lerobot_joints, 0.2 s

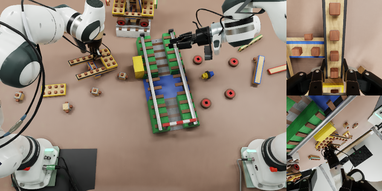R joints 9 13 17 -129 95 125 76, 466 -100 220, 0 93 -37, -81 21 54, 50. L joints -41 31 14 -112 2 130 -151, 509 299 38, -13 23 -97, 86 51 1, 32. Camera -93 19 1035, 35 1 -94, 0 -100 -1
{"right_j1.pos": 8.7, "right_j2.pos": 13.1, "right_j3.pos": 17.0, "right_j4.pos": -129.0, "right_j5.pos": 94.7, "right_j6.pos": 124.9, "right_j7.pos": 76.1, "right_grip.pos": 56, "left_j1.pos": -41.3, "left_j2.pos": 31.0, "left_j3.pos": 14.2, "left_j4.pos": -112.0, "left_j5.pos": 2.0, "left_j6.pos": 129.6, "left_j7.pos": -150.9, "left_grip.pos": 36}

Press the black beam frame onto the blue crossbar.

{"right_j1.pos": 8.7, "right_j2.pos": 13.1, "right_j3.pos": 17.0, "right_j4.pos": -129.0, "right_j5.pos": 94.7, "right_j6.pos": 124.9, "right_j7.pos": 76.1, "right_grip.pos": 56, "left_j1.pos": -41.3, "left_j2.pos": 31.0, "left_j3.pos": 14.2, "left_j4.pos": -112.0, "left_j5.pos": 2.0, "left_j6.pos": 129.6, "left_j7.pos": -150.9, "left_grip.pos": 51}
